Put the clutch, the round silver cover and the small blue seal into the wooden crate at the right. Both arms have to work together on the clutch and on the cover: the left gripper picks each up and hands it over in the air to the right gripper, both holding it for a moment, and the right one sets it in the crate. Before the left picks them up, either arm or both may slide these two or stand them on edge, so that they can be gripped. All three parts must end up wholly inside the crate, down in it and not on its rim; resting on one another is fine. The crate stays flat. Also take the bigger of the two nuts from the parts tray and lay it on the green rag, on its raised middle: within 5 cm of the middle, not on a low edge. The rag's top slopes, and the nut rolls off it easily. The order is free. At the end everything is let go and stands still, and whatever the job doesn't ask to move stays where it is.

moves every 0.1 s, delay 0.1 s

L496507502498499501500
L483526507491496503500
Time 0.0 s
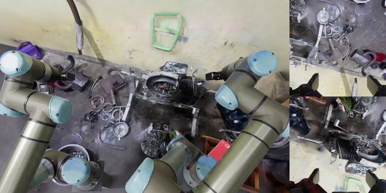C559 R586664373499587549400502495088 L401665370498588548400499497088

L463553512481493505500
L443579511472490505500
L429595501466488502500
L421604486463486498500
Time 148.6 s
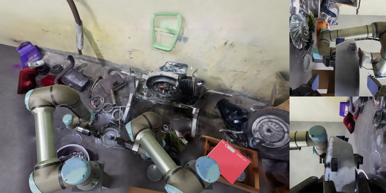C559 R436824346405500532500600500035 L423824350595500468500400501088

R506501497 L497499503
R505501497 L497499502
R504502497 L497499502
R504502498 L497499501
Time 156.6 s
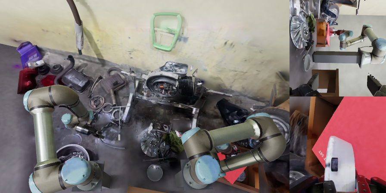C559 R679851323561579493421561508035 L421824351595500468500400500088

R499516500
R499517500
R499518500
R499518499
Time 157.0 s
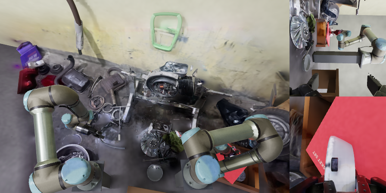C559 R679856324561579493421561508035 L421824351595500468500400500088

R498514499
R499514499
R499515500
R499515500
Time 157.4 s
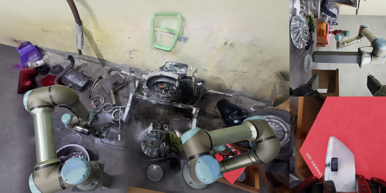C559 R679861323561579493421561508035 L421824351595500468500400500088

R499513500
R499512500
R499511500
R498509500
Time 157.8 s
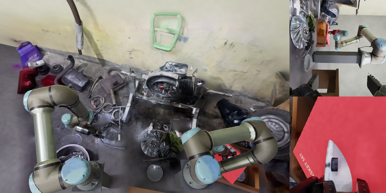C559 R679865323561579493421561508035 L421824351595500468500400500088

R499505500
R499504500
R499502500
R499502500
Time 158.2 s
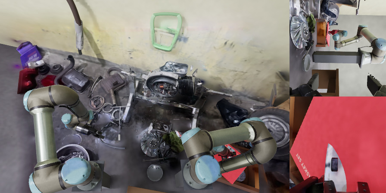C559 R679867323561579493421561508035 L421824351595500468500400500088

R500501500500500500514
R501501499500500500508
R502501499500500500514
R502502499500500500510
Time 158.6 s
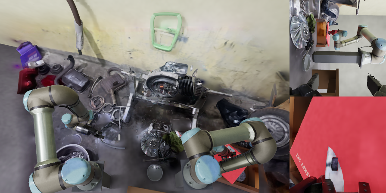C559 R680867323561579493422561508042 L421824351595500468500400500088

R502503500500500500516
R502504500500500500513
R500504500500500500524
R498504500500500500513
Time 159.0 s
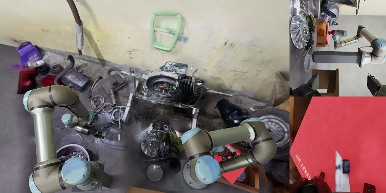C559 R680868323561579493422562508061 L421824351595500468500400500088

R494508500500500500522
R493511501500500500512
R489513501500500500514
R488512502500500500505
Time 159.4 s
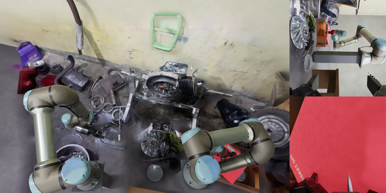C559 R679871323561579493422562508083 L421824351595500468500400500088

R487512502
R492508501
R491507501
R490508501
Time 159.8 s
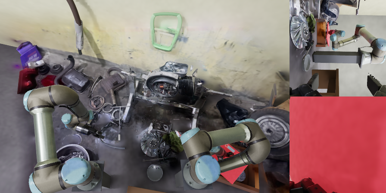C559 R675874324561579493422562508088 L421824351595500468500400500088

R488509501
R489508501
R488506502
R485504503
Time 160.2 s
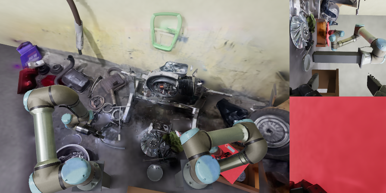C559 R671877324561579493422562508088 L421824351595500468500400500088

R483502502
R485500501
R489493501
R493485501
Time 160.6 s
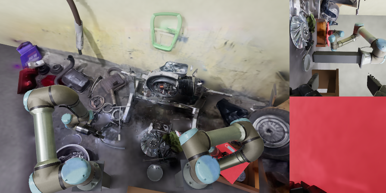C559 R666877325561579493422562508088 L421824351595500468500400500088

R496469501
R500458500
R500500500
R500500500
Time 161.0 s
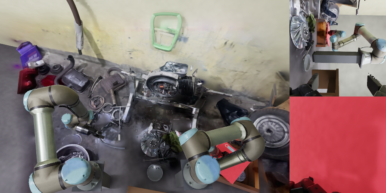C559 R665870325561579493422562508087 L421824351595500468500400500088

R503528500
R501502499
hold
hold
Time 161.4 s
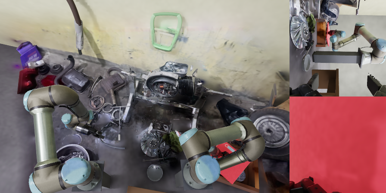C559 R665873325561579493422562508087 L421824351595500468500400500088

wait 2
R500483501
R500466502
R499446502500500500460
R500441501500500500460
R500439500500500500460
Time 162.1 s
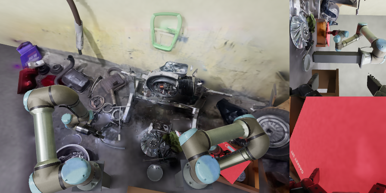C559 R665861325561579493422562508080 L421824351595500468500400500088

R501442500500500500460
R501451500500500500474
R500459500500500500485
R500477500
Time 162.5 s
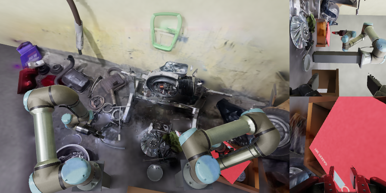C559 R665841325561579493421561508033 L421824351595500468500400500088

R500490500
hold
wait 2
L502502501502502501500
L508507504506506502500
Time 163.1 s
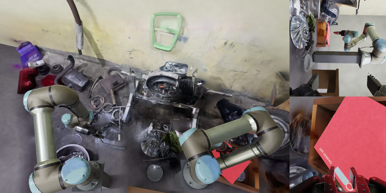C559 R665837325561579493422561508032 L421824351595500468500400500088

L517515508511512505500
L526523514517517507500
L534528520522521508500
L542531525526523508500
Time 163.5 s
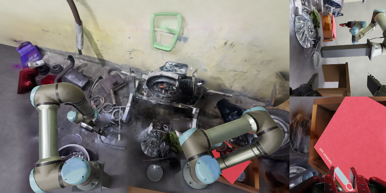C559 R665837325561579493422561508032 L427830354588512455505401484088

L549531529528524507500
L554528532529524506500
L558524532528523505500
L558518531527520504500
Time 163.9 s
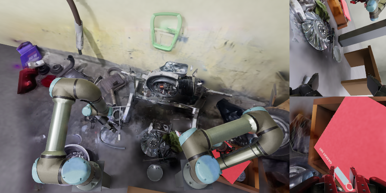C559 R665837325561579493422561508032 L444841365570539440505413450088

L555513527523517502500
L545507521518513500500
L530504513511508500500
L513501506506503500500
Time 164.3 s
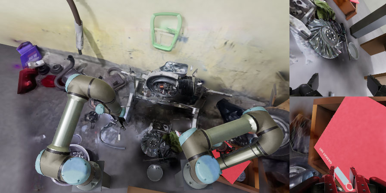C559 R665837325561579493422561508032 L462845375556557440495430429088

L503500502
hold
hold
hold
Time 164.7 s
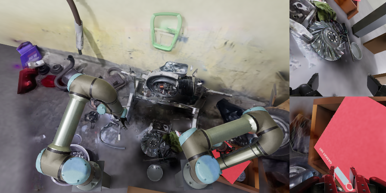C559 R665837325561579493421561508032 L464845376555559441494432426088

L504505503502502501500
L515518512508507503500
L532535525517512506500
L550549537526516509500
L568553545532517509500
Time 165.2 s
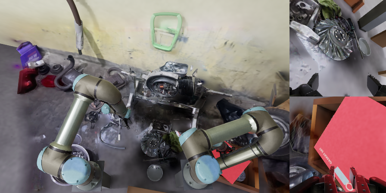C559 R665837325561579493421561508032 L471853382546570445490443419088

L583549549536516508500
L591539547536513505500
L590527540533510502500
L578516529527507499500
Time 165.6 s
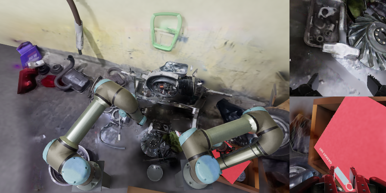C559 R665837325561579493421561508032 L500868401530592474477480405088

L552508516517504498500
L524504505508501499500
L505502500
L499502499
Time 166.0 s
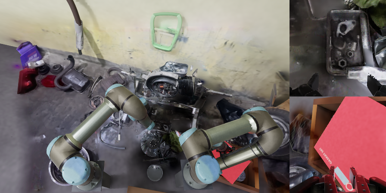C559 R665837325561579493421561508032 L517871408530595492473500404088

L498502499
L499502499
L499502499
hold
hold
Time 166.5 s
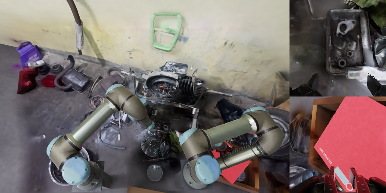C559 R665837325561579493421561508032 L517872407529595492473500404088

hold
hold
L505502498501500502460
L509504496501500505460
L513506494502500508460
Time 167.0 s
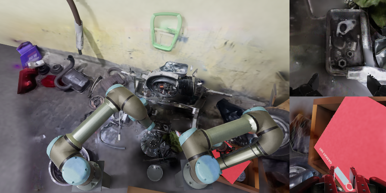C559 R665837325561579493421561508032 L518872407528596492473500404078

L513506494503500509460
L509504496502500506476
L508505497502500506483
L508507497501500506495
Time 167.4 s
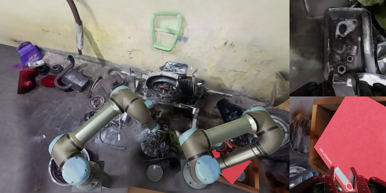C559 R665837325561579493421561508032 L522874405519598495473500404033

L509512496502500506500
L506514497501500503500
L502516499
L501516500
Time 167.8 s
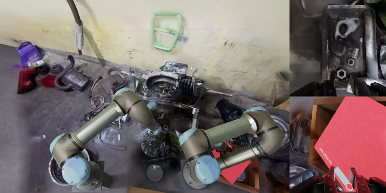C559 R665837325561579493421561508032 L525878405514599496473500404030

L500512500
L500512500
L500512500
L500514500
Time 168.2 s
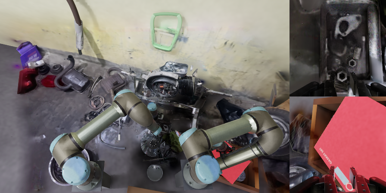C559 R665837325561579493421561508032 L525883405514599496473500404030

L500512500
L500509500
L500506500
L500504500
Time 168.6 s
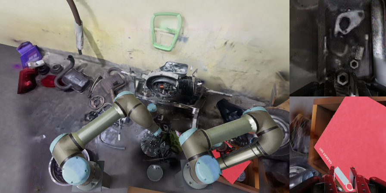C559 R665837325561579493421561508032 L525887405514599496473500404030

L501502500
hold
hold
L500501500500500500470
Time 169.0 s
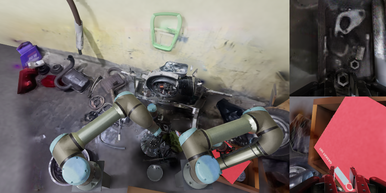C559 R665837325561579493421561508032 L525887405514599496473500404030

L500501500500500500470
L499501499500500500471
L498498499500500501480
L499499500500500501480
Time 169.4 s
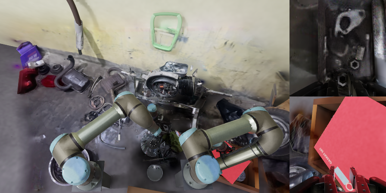C559 R665837325561579493421561508032 L525887405514599496473500404020

L499499500500500501480
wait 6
L501497501
L501495501
L501487501
